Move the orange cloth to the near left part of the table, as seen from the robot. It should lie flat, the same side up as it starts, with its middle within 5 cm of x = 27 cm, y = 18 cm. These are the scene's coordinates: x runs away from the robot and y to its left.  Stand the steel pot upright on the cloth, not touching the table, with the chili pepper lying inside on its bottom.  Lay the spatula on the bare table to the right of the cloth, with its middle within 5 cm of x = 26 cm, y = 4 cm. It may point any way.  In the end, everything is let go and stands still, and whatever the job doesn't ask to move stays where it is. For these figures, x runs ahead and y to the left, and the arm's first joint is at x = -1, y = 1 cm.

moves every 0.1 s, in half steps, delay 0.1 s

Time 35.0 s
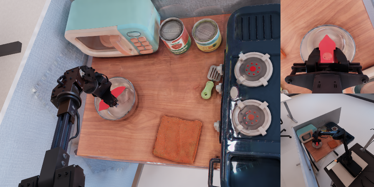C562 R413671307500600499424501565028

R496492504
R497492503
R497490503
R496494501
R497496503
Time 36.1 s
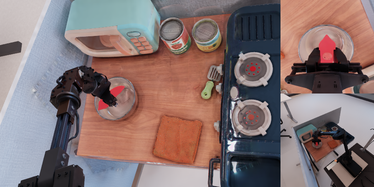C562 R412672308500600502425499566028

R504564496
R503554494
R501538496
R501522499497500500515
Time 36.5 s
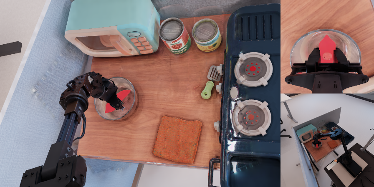C562 R412681308500600501425499566028

R501512499497500500515
R501508499497500500512
R501508499
R503506497
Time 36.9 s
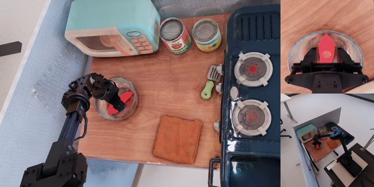C562 R412683308500600501425500566041

R503506497
R501504499
hold
hold
hold
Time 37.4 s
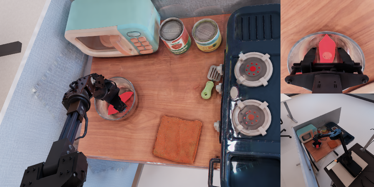C562 R412684308500600500425500566041

hold
R500474500
R500448500
R506430497503500500516
R507414501506500500516
R544426475504494501509
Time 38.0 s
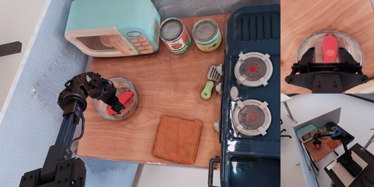C562 R413677306501600497425503566051

R580442450504488501500
R610462428504490501500
R619480421503488500500
R618494419503488500500
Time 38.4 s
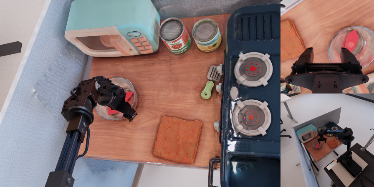C562 R427667296500600497417501556055

R614500424506488500500
R590518440504490499500
R567532457503492500500
R535534476
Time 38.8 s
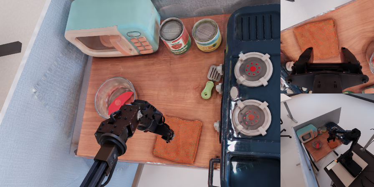C562 R447670282500600499411500546055

R515530490
R504518496
R501508496
hold
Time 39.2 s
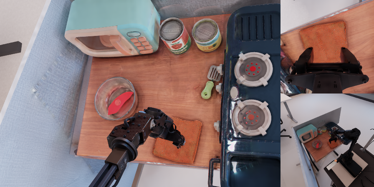C562 R450674281500600500411500545055

hold
R501528499
R501554499
R499554496
R500542494
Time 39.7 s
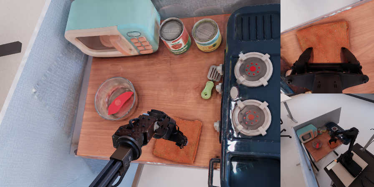C562 R450680281501600501411500545055

R470520496500490500500
R439506494500482500500
R409502493499476501500
R390502496499474501500
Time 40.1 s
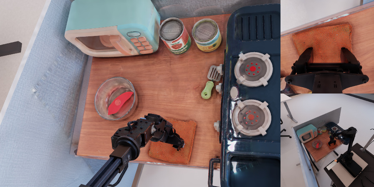C562 R443684280501600501408500538055

R385502500500484500500
R384502504500490500500
R387502507499492499500
R388502511497492500500
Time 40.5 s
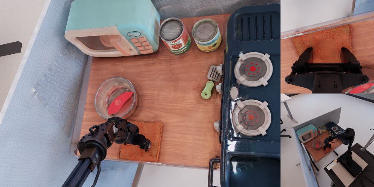C562 R424684281500600501406500534055

R390504510497492500500
R393504507497494500500
R415504507499494499500
R435504506
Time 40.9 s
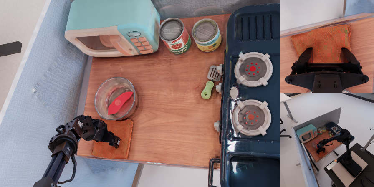C562 R404684284499600501406499533055

R465504502
R484504499
R496504496
R497502497
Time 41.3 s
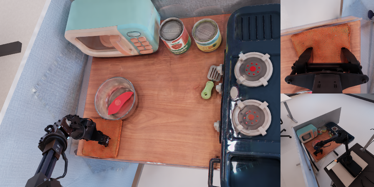C562 R398684285499600501405499532055

R497502497
R497502497
R497502497
hold
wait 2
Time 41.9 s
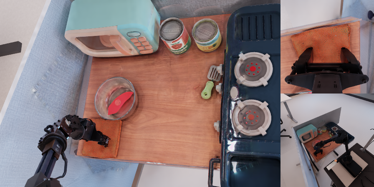C562 R397685285500600501405499532055

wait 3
R501476499
R500452500
R519426515504500504485
R534404534509500508485
R566416556510500513491
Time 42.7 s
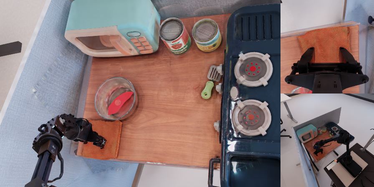C562 R399678284502600496404503529046

R598436571513504515500
R610460571512510517500
R608470569512510520500
R591484558510508518500
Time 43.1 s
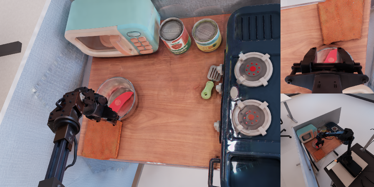C562 R415667296492600501404491527041

R578498546507508515500
R548508528506506511500
R526514517504504507500
R511506508504502504500
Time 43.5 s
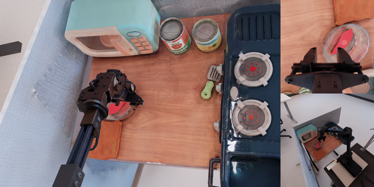C562 R426668303482598503406482529041

R509498508
R509492508507502501500
R510492507506502503500
R507492507
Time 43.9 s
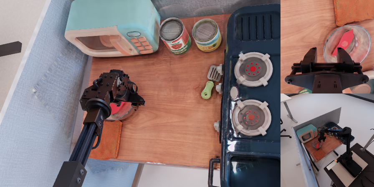C562 R426669303481598503406481529041

R509494506
R506494506
R504494504
R503494503
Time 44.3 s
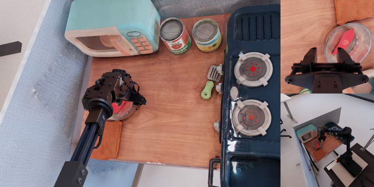C562 R427669303480598504407480530041

hold
hold
hold
R499518501
R500538503
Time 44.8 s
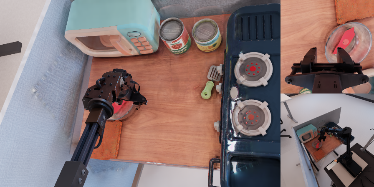C562 R427669304480598505407479530041

R497548500
R493554499
R493544493
R491534492
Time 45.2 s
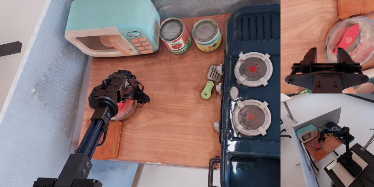C562 R427676306480598508407479530041

R493522493496498499460
R494514492496498499460
R496508493497500500474
R497508492497500500494
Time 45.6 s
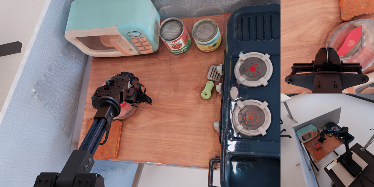C562 R427678306480598508407479530006

R499508493496500499495
R496508493496500499495
R499506493497500500495
R497506494
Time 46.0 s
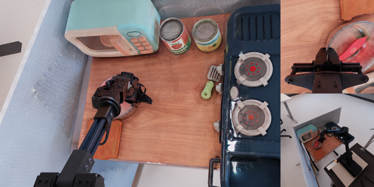C562 R427678306480598508407479530006

R499506496
R499506496
hold
R499504496
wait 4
R506476497
R510450496
R490442468
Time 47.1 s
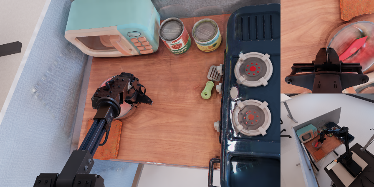C562 R427678305480598506407479531006

R468440444507500499495
R448454427510498498495
R433472420510494498495
R441496434508494500495
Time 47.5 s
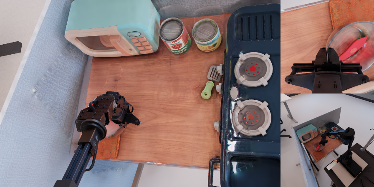C562 R420673290480598502408481534006

R449508455510494501495
R467514482510498501495
R480512500507498501495
R492506506504498501525
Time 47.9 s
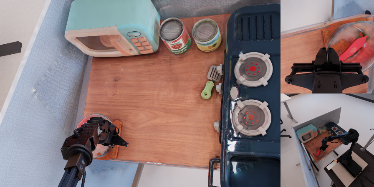C562 R412676281481598506407480531006

R494500506504498501525
R496496507504500501518
R496490513
R496490513
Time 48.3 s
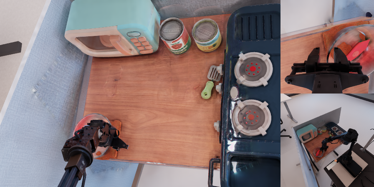C562 R412678280482598505407481531029

R497488511
R499490510
R499494507
R500496506
R500496503
hold
R506474500
R510450498
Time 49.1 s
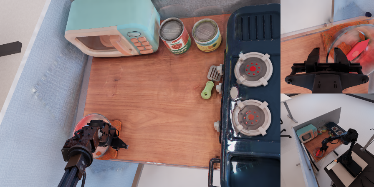C562 R411678280481598505407480531029

R520434503501500499527
R528430508503502497527
R570444529507514490515
R605460547510526482500
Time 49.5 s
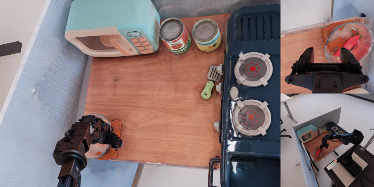C562 R414667281482598505406481530054

R626480554510534476500
R631492555510538473500
R631504555510540473500
R628512555512540473500
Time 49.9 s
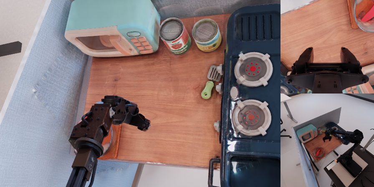C562 R437662292500599515412493548055

R624524554515540473500
R617536550515536476500
R587548537513528481500
R561556526511524486500
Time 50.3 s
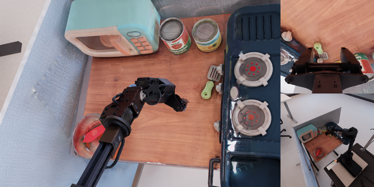C562 R459666303523594525427500568055

R534548514504514493500
R520540505
R514520503
R511506500
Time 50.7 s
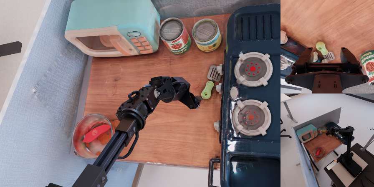C562 R465674306529592527432500573055

R508502500
R508500500
R508500500
R508500500
R507502499
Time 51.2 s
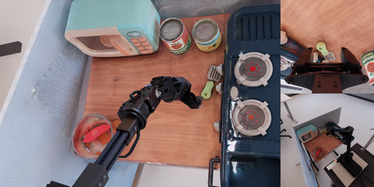C562 R465674306529592527432500574055

R504502499
hold
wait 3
R509518503
R516534507
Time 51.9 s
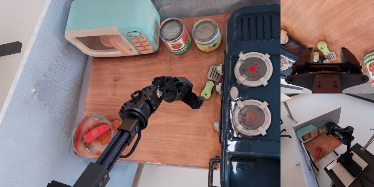C562 R466675306530592527433500574055

R517544505
R516542507
R511532508
R506524506
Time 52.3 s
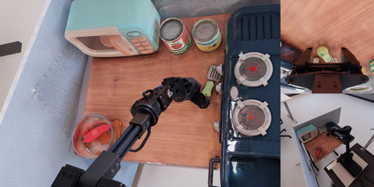C562 R469682308530592526433500574055

R503514503500500500460
R500506500500500500460
R499502499500500500460
R500502497497500500478
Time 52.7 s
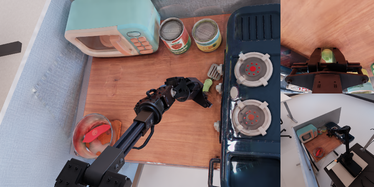C562 R470684309530592527433500574022

R500502497497500500479
R499504499499500501479
R499502499500500500479
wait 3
R476496482
R453492468
R424472451
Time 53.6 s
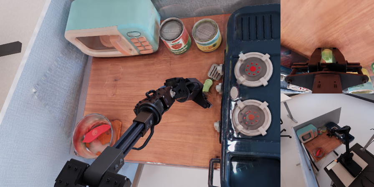C562 R469684308531591527434500575022

R405454443
R395454442501492499490
R393462440504492499490
R393482438503494500490
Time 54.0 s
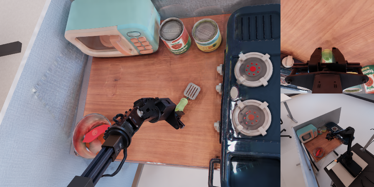C562 R452679295530592526436500576022

R395494439503494500490
R413512451501492499490
R433524463501490499490
R462528479500492500490
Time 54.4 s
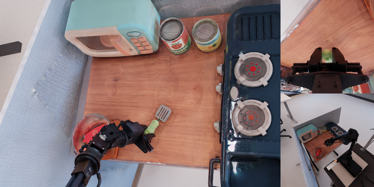C562 R435680285531591527436499577022

R482528490500494500490
R493518496500498500520
R494508494497496500520
R493500499500496500515
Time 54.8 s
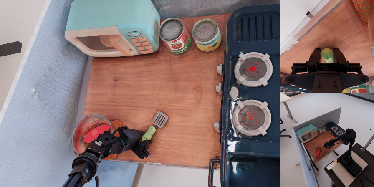C562 R432684283532591527435500576031

R493500499
R494500497
R496500499
hold
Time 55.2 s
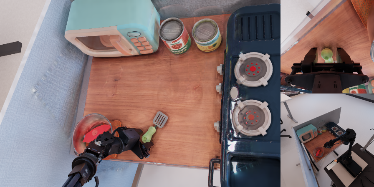C562 R432684282531591527435500576039

hold
hold
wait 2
R500472500499500501517
R500442500497500503517
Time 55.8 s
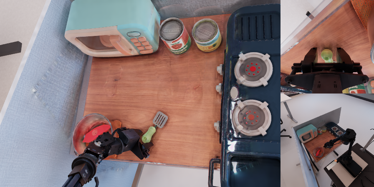C562 R431684282531592526433501574043

R497414503490502516509
R499402507483504528500
R503416511485506530500
R506436508483508528500
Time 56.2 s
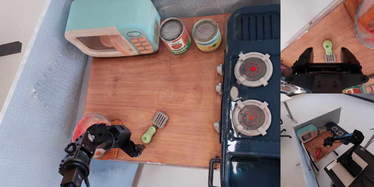C562 R429668281517598513431502572055

R506466506490506516500
R507482507501504504500
R504492501
R503492503
